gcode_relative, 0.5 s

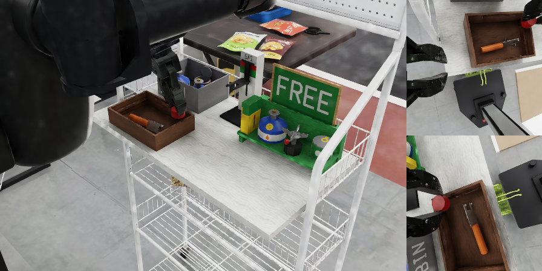R 395 17 122, 17 -13 -98, 32 94 -7, 36. L 316 269 118, -5 -32 -94, -98 21 -2, 25. Camera -295 -693 720, 61 55 -57, 67 -75 0

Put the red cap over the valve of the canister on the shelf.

T1 G91 G1 X46.8 Y-89.6 Z60.5 A0.2 B0.0 C17.4 S0.0
T2 G91 G1 X0.0 Y0.0 Z0.0 A0.0 B0.0 C0.0 S25.1
